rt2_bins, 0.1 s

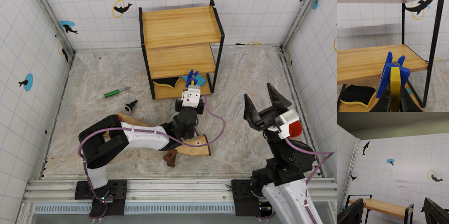R 176 -219 419, 69 41 60, 40 -90 17, 66. L 326 -55 231, 99 -15 0, -15 -99 -1, 9. Camera -179 5 951, 49 3 -87, 0 -100 -4

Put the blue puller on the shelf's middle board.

0 128 128 128 128 128 128 78 133 126 128 115 130 127 255
